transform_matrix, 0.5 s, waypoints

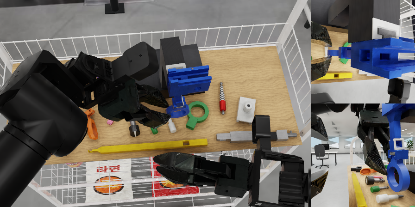R 428 21 101, 25 96 -9, -2 -9 -100, 58. L 553 -5 72, 7 -64 -77, -100 -10 0, 20. Camera 239 38 774, 43 -3 -90, -8 -100 0
right matrix: 0.967 -0.024 0.253 0.428 -0.254 -0.085 0.963 0.021 -0.002 -0.996 -0.088 0.101; gripper: 0.058
left matrix: 0.074 -0.995 0.067 0.553 -0.762 -0.099 -0.640 -0.005 0.643 -0.004 -0.766 0.072; gripper: 0.020

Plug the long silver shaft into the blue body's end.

right matrix: 0.977 0.011 0.212 0.431 -0.209 -0.127 0.970 0.014 0.037 -0.992 -0.122 0.102; gripper: 0.030
left matrix: 0.074 -0.995 0.063 0.551 -0.762 -0.097 -0.640 0.005 0.643 0.000 -0.766 0.083; gripper: 0.021
